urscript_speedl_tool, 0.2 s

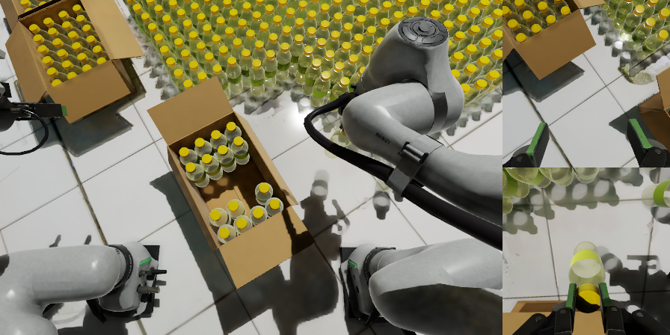R 237 671 303, -1 100 -1, 51 0 -86, 30. L -488 527 295, 0 88 48, 100 0 0, 91. Camera 929, -4 96 28, 100 4 0

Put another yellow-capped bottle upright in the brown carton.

speedl(in_tool([-0.183, 0.004, -0.158, -0.01, 0.02, 0.00]), a=5) # right
rq_move(254) # right
speedl(in_tool([0.000, 0.000, 0.000, 0.00, 0.00, 0.00]), a=5) # left
rq_move(0) # left
